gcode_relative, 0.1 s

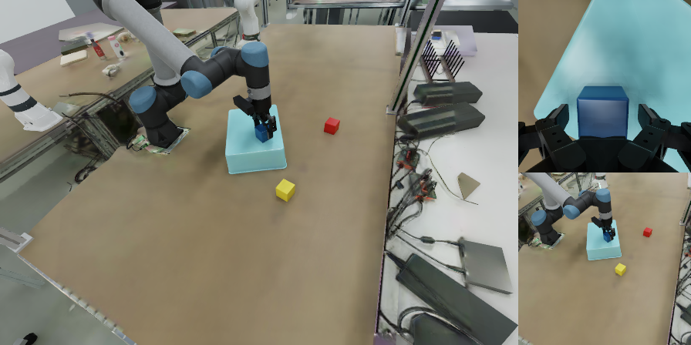R 531 45 135, 0 0 -100, -85 53 0, 80. Camera 839 -547 667, -34 56 -76, 91 40 -11

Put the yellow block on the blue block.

G91 G1 X6.5 Y-7.4 Z18.4 A0.0 B0.1 C1.1 S79.8
